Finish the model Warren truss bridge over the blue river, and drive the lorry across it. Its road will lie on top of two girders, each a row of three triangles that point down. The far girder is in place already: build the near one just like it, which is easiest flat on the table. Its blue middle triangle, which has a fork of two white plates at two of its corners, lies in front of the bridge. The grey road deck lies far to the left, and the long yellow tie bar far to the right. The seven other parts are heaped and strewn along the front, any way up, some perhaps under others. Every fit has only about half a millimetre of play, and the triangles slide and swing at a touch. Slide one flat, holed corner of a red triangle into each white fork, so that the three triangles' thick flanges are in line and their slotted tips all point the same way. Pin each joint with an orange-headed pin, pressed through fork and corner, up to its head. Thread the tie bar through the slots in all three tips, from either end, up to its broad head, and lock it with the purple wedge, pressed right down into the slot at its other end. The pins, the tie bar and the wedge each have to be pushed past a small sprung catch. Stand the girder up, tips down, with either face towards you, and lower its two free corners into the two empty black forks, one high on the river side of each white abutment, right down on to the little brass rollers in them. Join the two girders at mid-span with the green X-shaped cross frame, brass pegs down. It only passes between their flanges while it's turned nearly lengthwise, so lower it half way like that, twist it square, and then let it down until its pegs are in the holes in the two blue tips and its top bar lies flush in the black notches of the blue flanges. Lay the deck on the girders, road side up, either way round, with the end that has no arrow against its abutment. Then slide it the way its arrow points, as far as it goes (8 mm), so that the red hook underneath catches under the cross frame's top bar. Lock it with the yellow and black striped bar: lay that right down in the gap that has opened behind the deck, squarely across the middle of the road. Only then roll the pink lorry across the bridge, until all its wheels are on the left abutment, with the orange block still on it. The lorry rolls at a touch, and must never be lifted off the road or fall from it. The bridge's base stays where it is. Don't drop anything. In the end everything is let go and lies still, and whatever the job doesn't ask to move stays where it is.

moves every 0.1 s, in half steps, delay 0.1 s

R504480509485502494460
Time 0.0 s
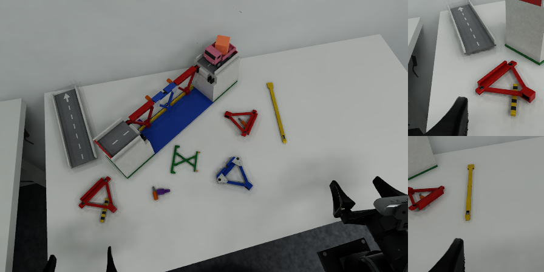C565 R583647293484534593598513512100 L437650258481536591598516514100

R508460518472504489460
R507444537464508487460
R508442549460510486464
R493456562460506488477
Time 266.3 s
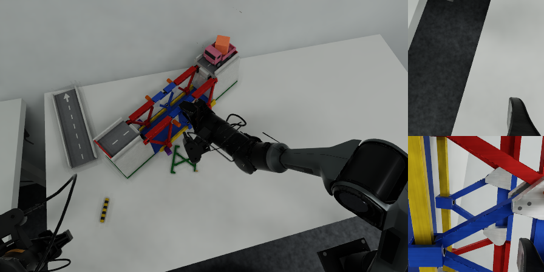C565 R485651344429522567483402514018 L416656262480591536587499550033

R482444531522502526490
R485450527521502524490
R490450524518502521490
R496452524516502518490
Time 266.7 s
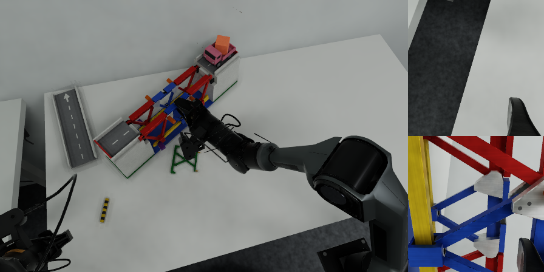C565 R482651346427512568490401507018 L416656262480591536587499550033

R501454523512504517490
R501458523513504515490
R503458523511504513490
R503456523512504511490
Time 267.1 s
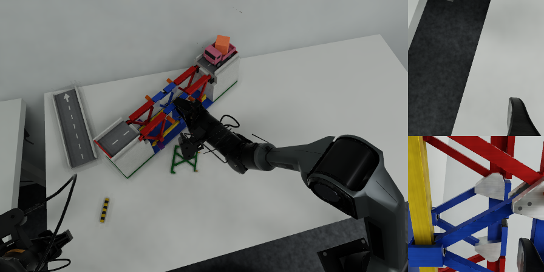C565 R481652347427509568493400506018 L416656262480591536587499550033

R503456521512504511490
R503456521512504511490
R503456521512504511490
R503454521510504511490
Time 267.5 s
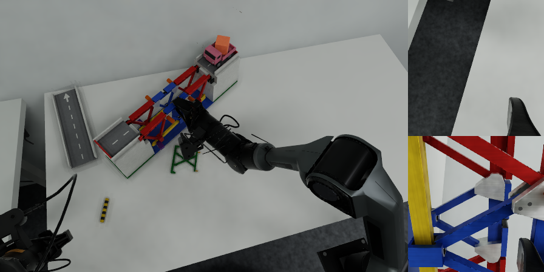C565 R481652347427508568494400505018 L416656262480591536587499550033

R503458519510504509490
R506462516508504510490
R507466514504504509490
R505472512501504511490
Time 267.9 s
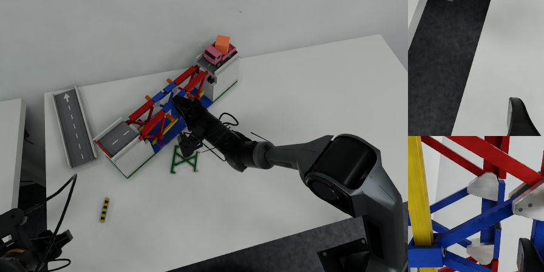C565 R481650348427505568494400502018 L416656262480591536587499550033

R504480507500502508490
R501484502501502506490
R500490498
R495508488
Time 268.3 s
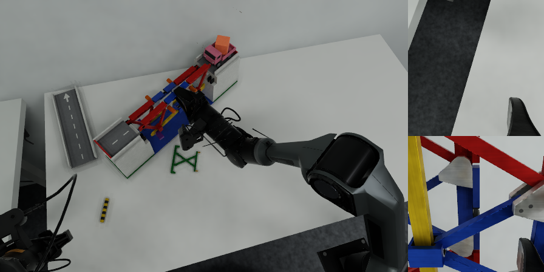C565 R482645351429500570501400501018 L416656262480591536587499550033

R491520485498496493490
R493522488498496491490
R495522488498496493490
R494520490498496493490
R494516490498498493490
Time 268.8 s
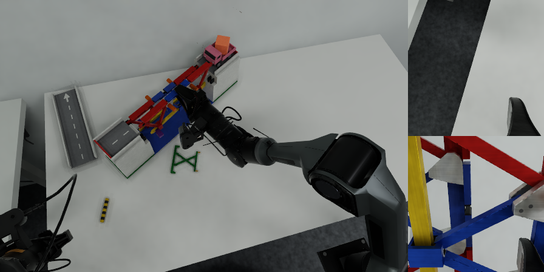C565 R483645351429500571501400500018 L416656262480591536587499550033

R495512495
R497510495
R500504500
hold
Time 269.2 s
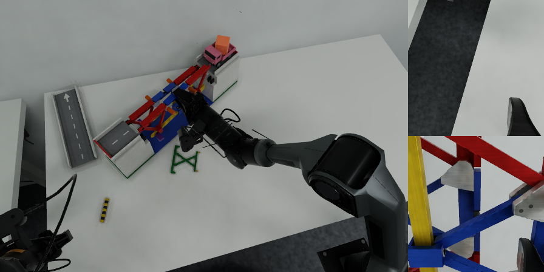C565 R482646350428502570498400501018 L416656262480591536587499550033

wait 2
R500502500500504502490
R499504496501508502490
R499508496501510502490
R500508498503512505490
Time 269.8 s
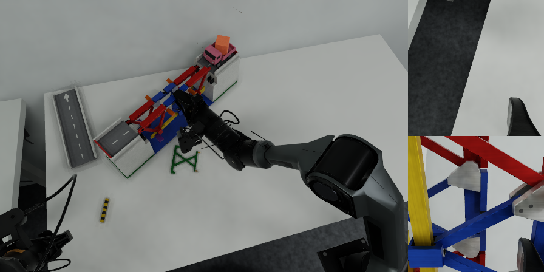C565 R481648350430503571498400502018 L416656262480591536587499550033

R502508500503508505490
R501510502503504505490
R501508502505502505490
R501506502505502505490
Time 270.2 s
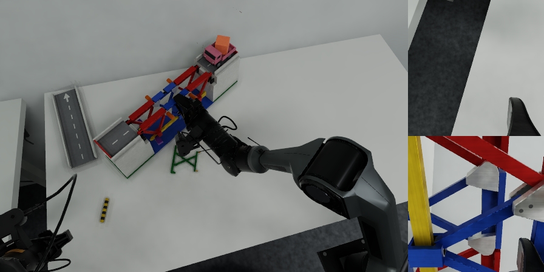C565 R482651349433503574498400503018 L416656262480591536587499550033

R501500502505500505490
R500504502
R500506502
R500502502
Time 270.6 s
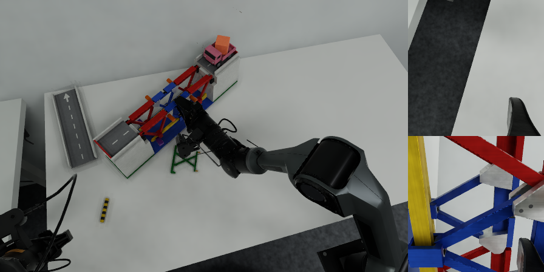C565 R482654349433503574498400502018 L416656262480591536587499550033

R499494504503500505490
R499490504503500505490
R497488503503500505490
R497486503503500505490
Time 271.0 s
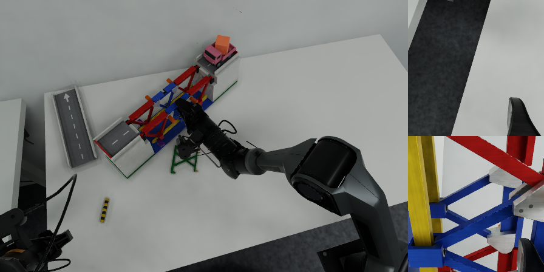C565 R482656349433503574497400502018 L416656262480591536587499550033

R497486503503500505490
R500486502503500505490
R500488502503500505490
R500488502
R500492502
R500496502
hold
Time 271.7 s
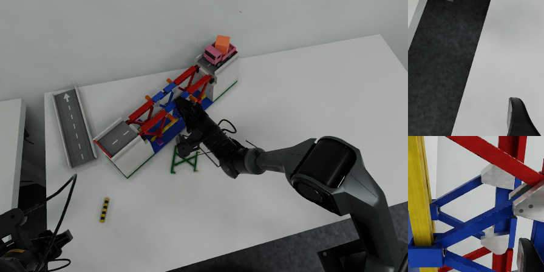C565 R482654350433501574499400501018 L416656262480591536587499550033

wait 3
R501502502
R505502505
R505506503
R503510503
R503512503
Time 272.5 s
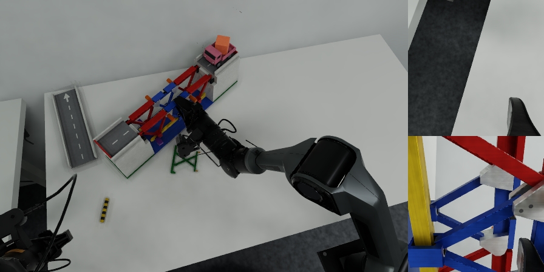C565 R482654350433501574500400501018 L416656262480591536587499550033

R503514503
R501514502
R503514503
R501514502
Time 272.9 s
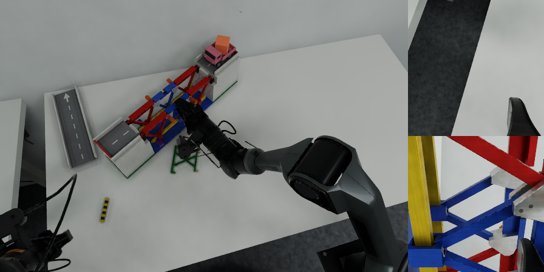C565 R482657350432501574499400501018 L416656262480591536587499550033

R503516503
R501512502
R503510503
R503510503
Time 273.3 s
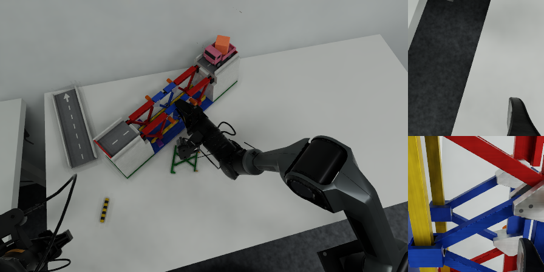C565 R481658350432500574500400500018 L416656262480591536587499550033

R503510503
R503510503
R503510503
R504508501
R504508501
R504506501
R504506501
R502506500
R502506500
R502506500
R502506500
R502506500
R502506500
R502506500
R502504500
R502504500
R500504500
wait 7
R500496500
R500490502
R500492500500500500527
R500492500500500500527
R500490500502500500518
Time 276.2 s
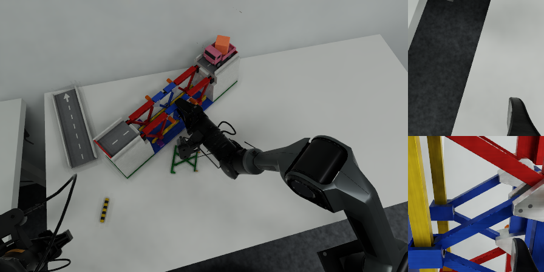C565 R482658350433500574500400501034 L416656262480591536587499550033

R500492500
R498492500
R498492500
R498492500
R499494498
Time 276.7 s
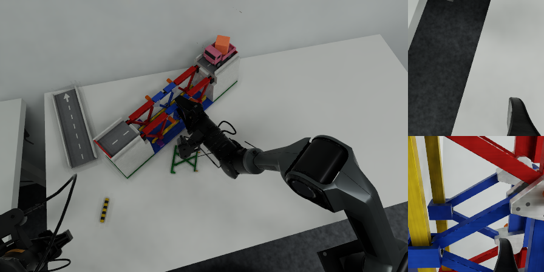C565 R482658350433500574501400501044 L416656262480591536587499550033

R499496498
R502498492 L525506516500506500540
R505498487 L550512533502512500540
R508498483 L568516543502516500534
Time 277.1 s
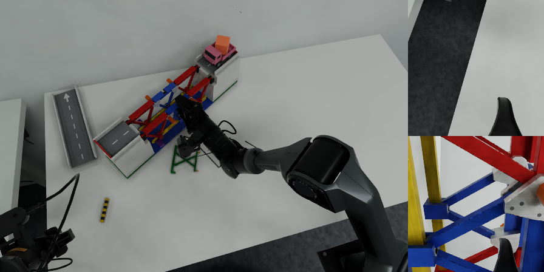C565 R482657350433500574500400500044 L418656263481591537588499548058

R510496484 L569520546503516503515
R510494484 L569520546503516503505
R510492484 L571520546503516503500
R505492487 L548514532501512502500
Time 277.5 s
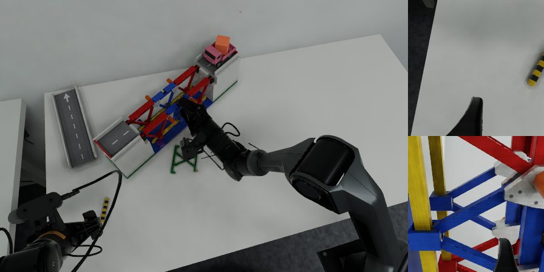C565 R484657349433501574499400501044 L430659271484591539592499539082

R509492482500500502500 L548512532504512501500
R513494474 L556512541504514501500
R516494469498498500500 L568512550506518501500
R512494476 L548506539506512501500
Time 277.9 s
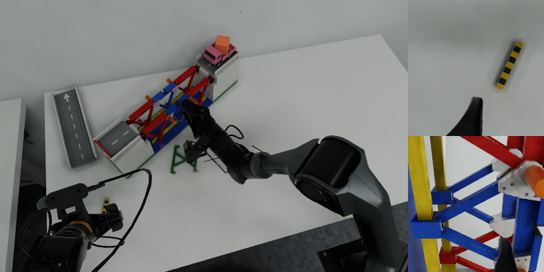C565 R487657346433503574498400502044 L439662276487591540595499532082

R524492485496502501500 L550506539506512501500
R537488491491504502500 L559508543506514501500
R549488494489506503500 L571510553506518501500
R536494496491506504500 L550506539506514501500
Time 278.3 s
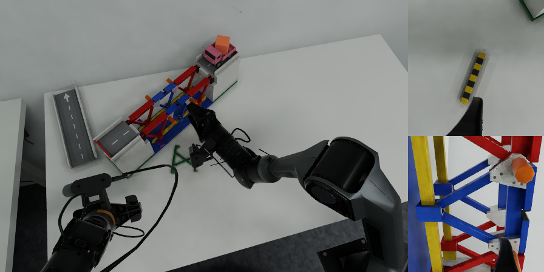C565 R491655343434505575497400504044 L448664283489590542597500525082

R545494517486510505500 L553506538506514499500
R555488534484514508500 L560510542506516499500
R569482548481516510500 L574512549506518499500
R551490535485512509500 L554506538504514501500
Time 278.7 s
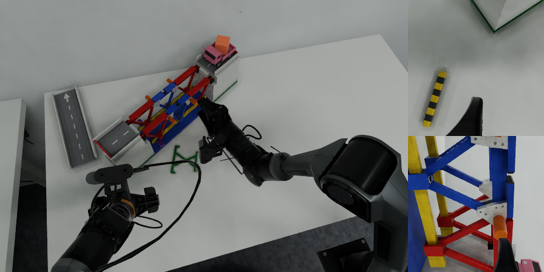C565 R499652346438507578501401510044 L457666289493589544598500517082

R552494533484512508500 L554506538504514501500
R557494535482514508500 L560508542504516501500
R567490539479516509500 L573512547506518499500
R551494529484512508500 L555508534506514499500
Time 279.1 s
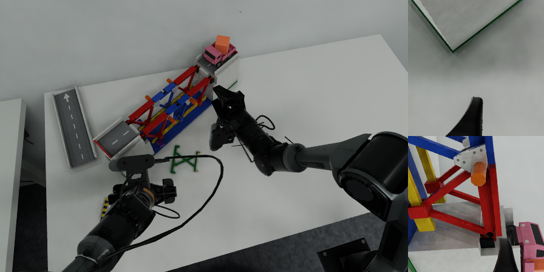C565 R508649353445511583507402518044 L466668296496589546600500510082

R553496526483512510500 L555508534504514499500
R563498528481514510500 L562510540504516499500
R576496533479516511500 L575510547504520499500
R554498524484512508500 L557506535504516501500
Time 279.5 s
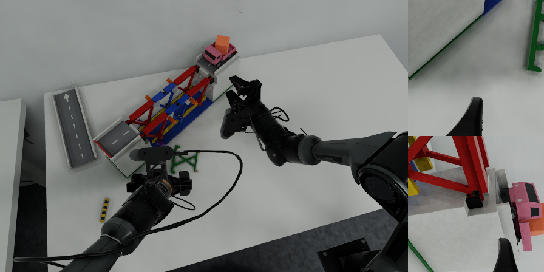C565 R518647359452516586514404525044 L475670302499588547600500503082

R555500518483512510500 L557506535506516501500
R562500515483514510500 L565510539504518501500
R576498519480518514500 L575512545504522501500
R554500515485512511500 L556508530504516499500
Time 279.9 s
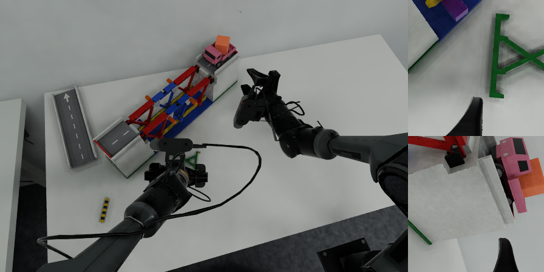C565 R529645363458521589522408532044 L485672309503587548600500494082

R557504510483514510500 L532502514502510499500
R566504508481516512500 L514500503
R574504508478518513500 L510498502
R581504506478520515500 L508496500
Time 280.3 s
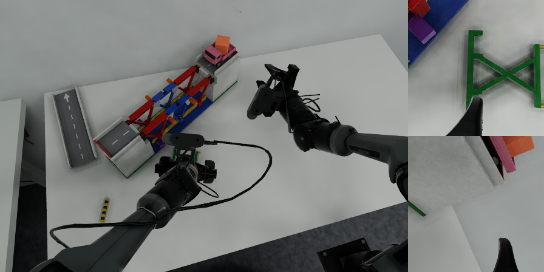C565 R540644365466526590531413537044 L489674312505587549599501489082

R584506502477522517500 L508496500
R572506499480520516500 L508496500
R574508493477520517500 L506496501
R579508489477522517500 L504498501
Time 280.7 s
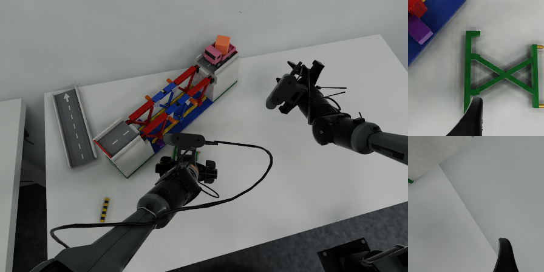C565 R553643366475533591544420541044 L490673312505587549599500489082

R569510488480520516500
R568512484480520516500
R571514478477522519500
R559514479480520516500
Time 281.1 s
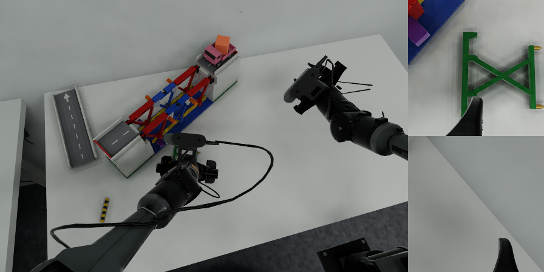C565 R566643364483541590556430543044 L490673312506587549599500488082

R560514474479522518500
R568516467477524519500
R554514472482520516500
R554516466479522518500
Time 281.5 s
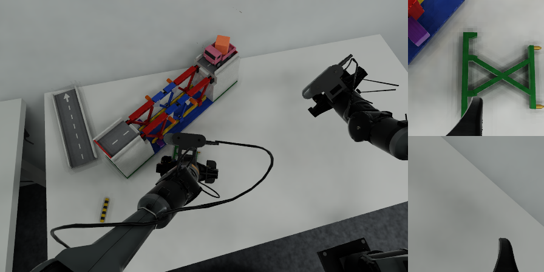C565 R578644360491550586570442542044 L490673312506587549599500488082

R558518457477524519500
R545516466482520516500
R542518463482520516500
R544518457482522516500
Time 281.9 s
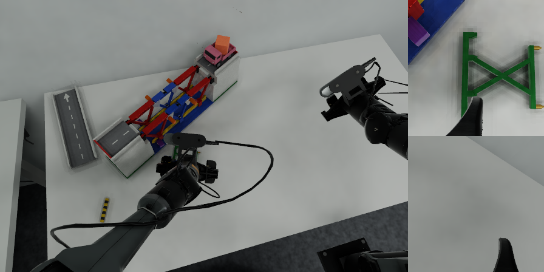C565 R585645355495557582579451538044 L490673312506587549599500488082

R539516460482520514500
R529516466485516513500
R528518462484518515500
R534518453482524516500
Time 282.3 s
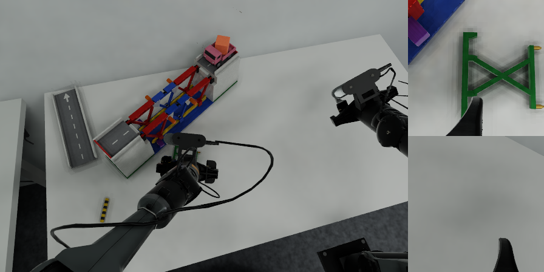C565 R591646349499563578585460534044 L490673312506587549599500488082

R540522438478530521500
R541524428476534523500
R536526420474534522500
R533526417471534524500
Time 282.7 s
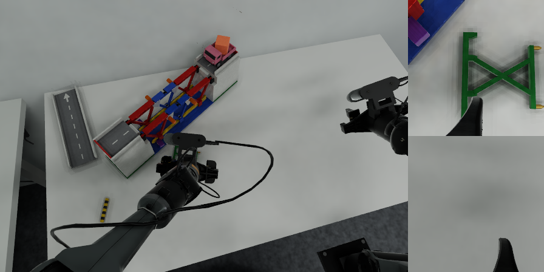C565 R598648337505572569595475520044 L490673312506587549599500488082

R525526414471534524500
R520528410471536524500
R511526412474536522500
R505524421475532519500
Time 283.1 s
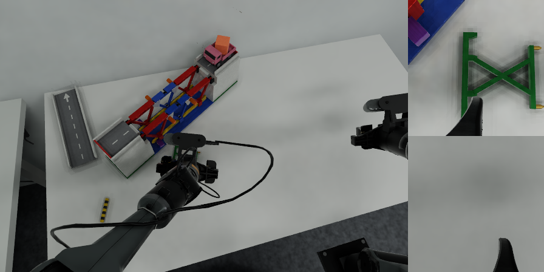C565 R601651325507581558599488505044 L490673312506587549599500488082

R504520433478524515500
R504516458485514509500
R501514463488512507500
R498512467490512508500
